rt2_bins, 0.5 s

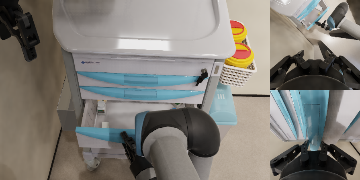R 499 65 -297, 86 51 1, 1 0 -100, 40. L 326 252 300, -4 1 -100, -67 -75 2, 85. Camera -126 7 703, 66 2 -75, 5 -100 1

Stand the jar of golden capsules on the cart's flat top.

0 68 128 127 128 128 128 253 128 128 128 128 128 128 0
